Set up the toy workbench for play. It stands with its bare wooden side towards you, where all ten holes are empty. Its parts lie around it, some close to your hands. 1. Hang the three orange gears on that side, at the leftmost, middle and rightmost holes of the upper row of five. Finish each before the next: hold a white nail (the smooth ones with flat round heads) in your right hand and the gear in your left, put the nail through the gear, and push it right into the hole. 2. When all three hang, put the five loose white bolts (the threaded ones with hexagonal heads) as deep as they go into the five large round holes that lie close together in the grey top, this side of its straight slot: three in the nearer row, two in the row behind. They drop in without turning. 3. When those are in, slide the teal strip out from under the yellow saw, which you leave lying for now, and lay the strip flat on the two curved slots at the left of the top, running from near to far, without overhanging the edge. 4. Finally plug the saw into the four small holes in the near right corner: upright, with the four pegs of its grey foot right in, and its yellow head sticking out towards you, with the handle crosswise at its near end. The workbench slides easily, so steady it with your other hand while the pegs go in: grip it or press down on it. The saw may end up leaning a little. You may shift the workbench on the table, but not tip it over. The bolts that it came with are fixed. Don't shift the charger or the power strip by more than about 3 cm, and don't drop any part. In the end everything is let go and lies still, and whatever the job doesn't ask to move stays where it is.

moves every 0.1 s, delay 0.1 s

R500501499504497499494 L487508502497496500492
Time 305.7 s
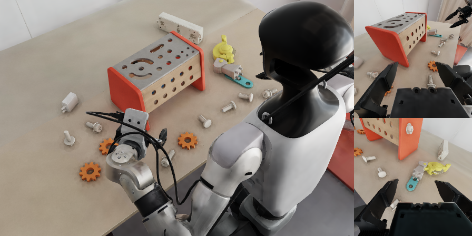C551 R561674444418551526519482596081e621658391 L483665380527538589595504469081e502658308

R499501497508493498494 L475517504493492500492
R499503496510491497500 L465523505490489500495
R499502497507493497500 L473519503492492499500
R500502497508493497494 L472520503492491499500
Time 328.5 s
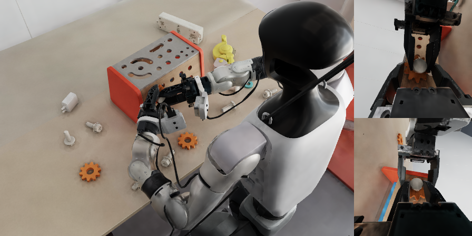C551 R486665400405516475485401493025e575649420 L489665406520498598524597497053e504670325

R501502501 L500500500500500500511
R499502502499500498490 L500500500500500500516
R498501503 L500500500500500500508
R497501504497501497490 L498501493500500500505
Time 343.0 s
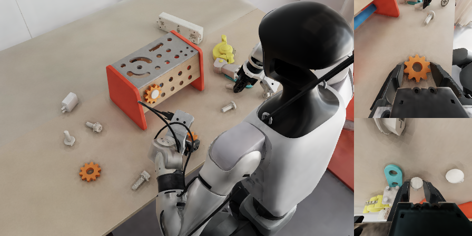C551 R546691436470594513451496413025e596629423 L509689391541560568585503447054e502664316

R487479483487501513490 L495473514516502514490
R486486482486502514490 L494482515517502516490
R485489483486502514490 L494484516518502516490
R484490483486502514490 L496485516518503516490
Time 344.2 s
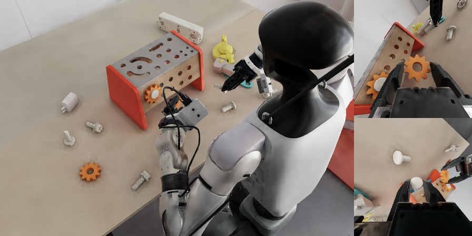C551 R532678420431569478458436436025e602629421 L505672406522527594559573465054e503666317

R476480485485506515490 L497486516517503516490
R475481485485506515490 L498487515517502516490
R475481485485506515490 L498487514517502516490
R474482486486507514490 L497487515517503516490
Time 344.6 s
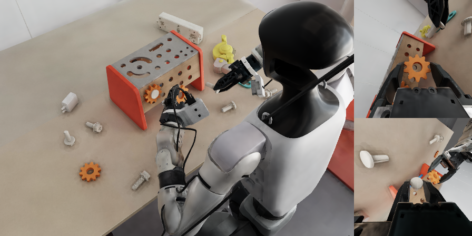C551 R524673415420554473464421450025e601632421 L504667411520512597542589481054e502667321

R474483487486508514490 L497487516517503516490
R473484487486508514490e495521499 L492492519513502512490
R474485488486508513490e494523499 L487496521509502509490
R481486493491505510490 L488499515505501505490
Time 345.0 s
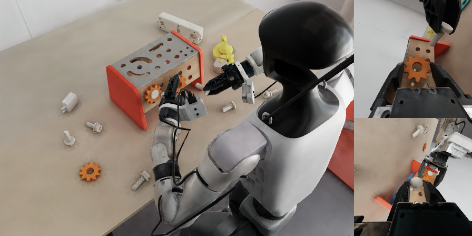C551 R516670410411537473472410468025e600638421 L502664417523498597526596496054e500668327

R482486495492506509490 L494501507
R483489494492505508490 L499500502
R483490492491505508490 L499497501
R489492496494504506490 L499497501
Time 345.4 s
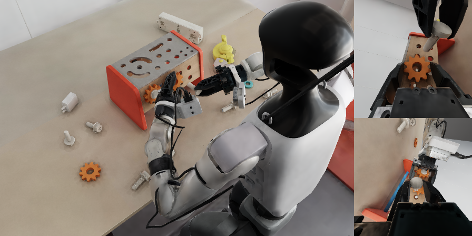C551 R510667409407527476478405477025e598643421 L500665419523498597524597496054e499667330

R491493496495503505490 L499497501
R491493496495503505490 L498497501
R490493495494503505490 L498497501
R491493495494503505490 L499497501
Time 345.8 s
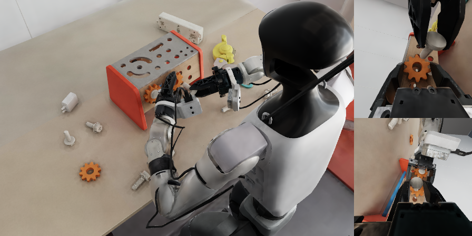C551 R508666408405523478481403483025e596645420 L501665419523498597524597496054e499667330

R491493495495502505490 L499497501
R491492495495502505490 L499497501
R493493496496502505490 L499497501
R496495498497502503490 L499497501
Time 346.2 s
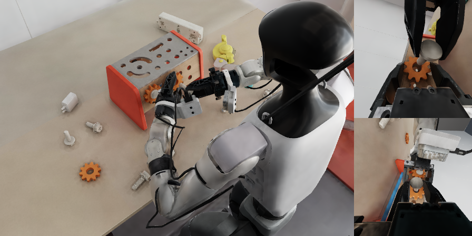C551 R505665407404518480484402488025e595648420 L501665419523498597524597496054e499667330

R498495498 L499497501
R499495497 L499497501
R499495497 L499497501
R499495497 L499498501
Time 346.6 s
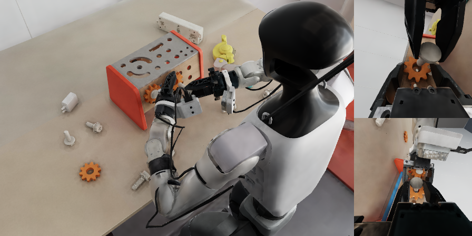C551 R505665407403517481485402488025e595648420 L500665419523497597524597497054e499667330

R499496497
R499496497
R499496497
R499496497
R499496497
R500496498
R500498499
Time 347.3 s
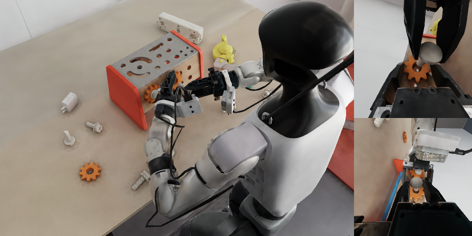C551 R504664407403516481486402489025e595648420 L500664419523497597524597497054e499667330

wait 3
R499499501
R498499503
R496499504
R496499506
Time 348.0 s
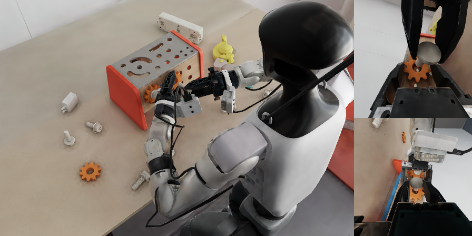C551 R504664407403516481486402490025e594648420 L500664419523497597524597497054e499667330

R495499506
R496500506
R495499505
R495499506
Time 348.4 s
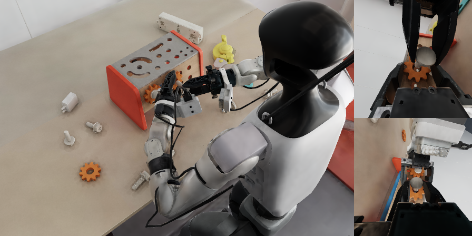C551 R503664409403516481486402490025e593648420 L500664419523497597524597497054e499667330

R494499506
R494500506
R495500506
R495500506
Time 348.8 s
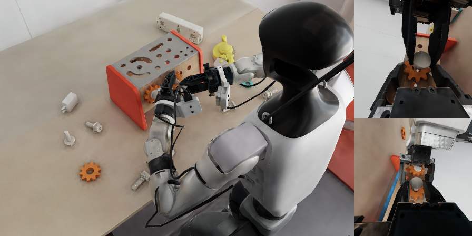C551 R501664411403516481486402489025e591648420 L500664419523497597524597497054e499667330

R497500504
R498500502
hold
hold
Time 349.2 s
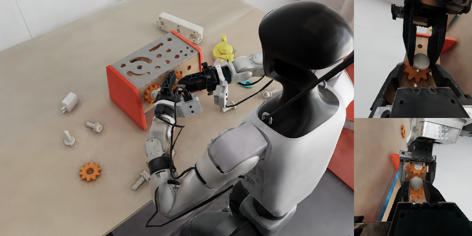C551 R500664412403516481486402490025e590648421 L500664419523497597524597497054e499667330

hold
hold
hold
hold
hold
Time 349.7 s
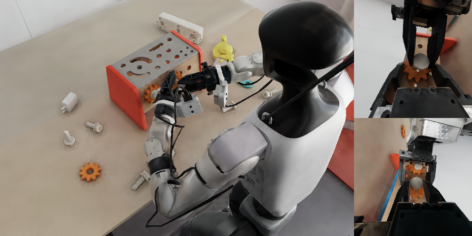C551 R500664412403516481486402489025e590648421 L500664419523497597524597497054e499667330

R499500501
R498500502
R498501503
R498501503 L500501500
R499502502
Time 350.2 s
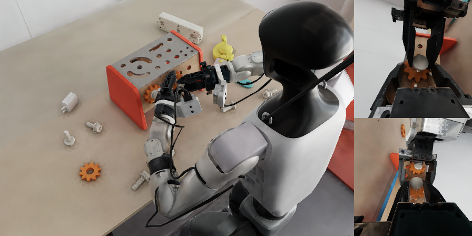C551 R499664412403516480486402489025e589648421 L500664419523497597524597497054e499667330

R499503502 L500501500
R499503502 L500500501
R499504502 L500500501
R500503502
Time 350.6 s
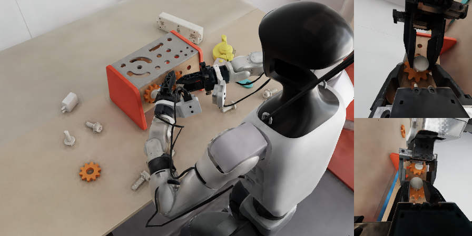C551 R499665412403516480486401490025e588648421 L500664419523497597525597497054e499667330

R500504502 L500501500
R500504502
R499504502
R499503503
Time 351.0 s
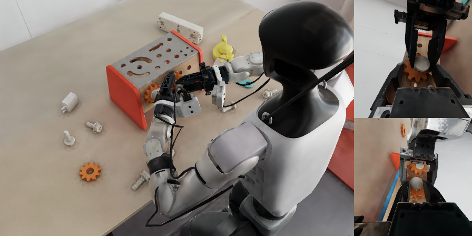C551 R499665413403515480487401490025e588648421 L500665419523497597525597497054e499667330

R499503504 L500501501
R499503504 L501501501
R498503504
R499503503
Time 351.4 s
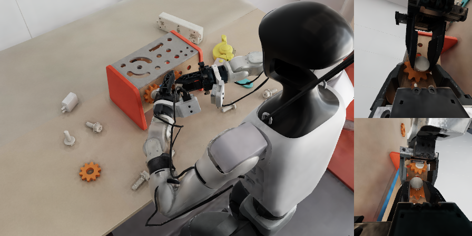C551 R498665414403515480487401490025e587648421 L499665420523497597525597497054e498667331

R500503502
R501503502 L502501500
R501503502
R501503502
R501503501
R501503501
R501503501
R501503501
R501503501
R501503501
R501503501
R501503501
R501503501 L500500499500500500514
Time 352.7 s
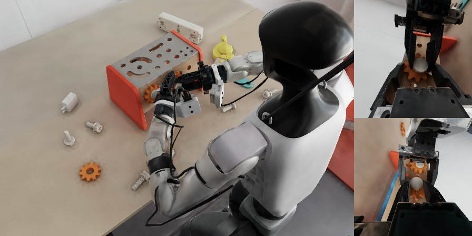C551 R498665414403515480487401490025e587648421 L500665420523497597524597497054e499667331

R501502501 L500500499500500500511
R499502502499500498490 L500500499500500500515
R498501503498500497490 L500500499500500500508
R498501504497500496490 L498500493500500500505
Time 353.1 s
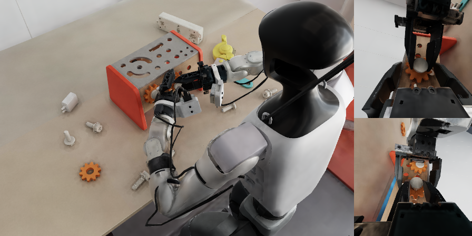C551 R497665414403516480486401490025e586648421 L500665420523497597525597497070e499667330

R498500503496500497490 L497501488
R499501503496500497490 L496499488
R499501502497501498490 L496497490
R499500502498501498490 L497497491
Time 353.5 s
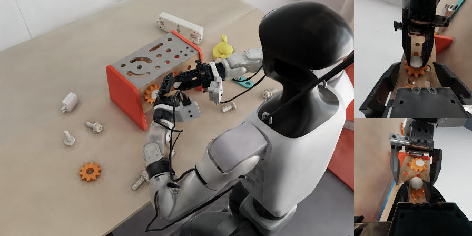C551 R497665415404518479483402493025e585647421 L499666416523497597524597497070e499667327

R498500502498501498490 L496498491
R498500502498500498490 L497497491
R499500502 L496498492
R498500502497500498490 L497498495
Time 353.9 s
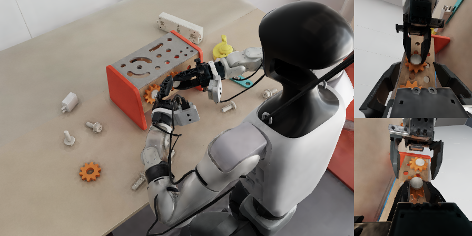C551 R496665415404519479482402495025e585647422 L499666413524497597524597497070e499666325

R498499503496500497490 L498498498
R498499503496500498490 L498499499
L498499499
L498499499
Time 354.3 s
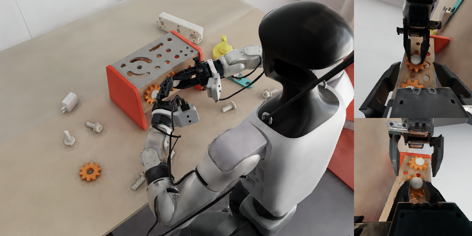C551 R496665416405520477479402498025e584646422 L499665413524497597524597497070e499666324

L498499499
L498499499
L498499499
L498499499
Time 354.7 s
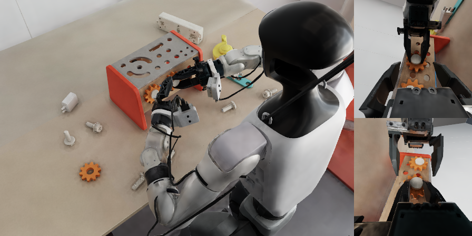C551 R496665416405520477479402499025e584646422 L499665412524497597524597497070e499666324

hold
hold
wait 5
R500500500500500500514
R500500500500500500513
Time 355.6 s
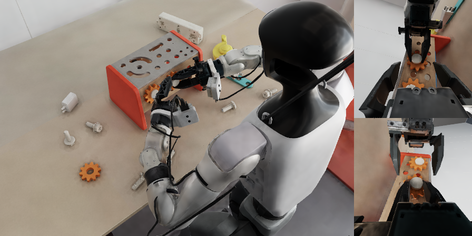C551 R496665416405521477479402499027e584646422 L498665412523496597525597498070e499666324

R500499500500500500510
hold
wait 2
R506500493
R511500487
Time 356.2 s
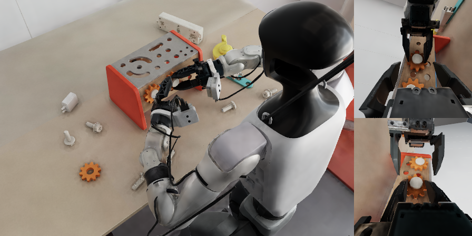C551 R496665416405521478479402499037e584647422 L498665412523497597525597497070e499666324

R510500487
R507499489501498501485
R506502495501499501485
R507505497501499501477
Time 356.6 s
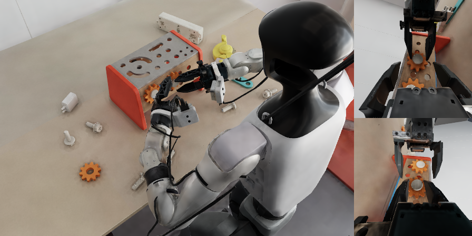C551 R499666414405522479478402499024e587647421 L498665412523497597525597497070e499666324

R507505497500499501484
R503501498500498501492
R501498500
R498496501
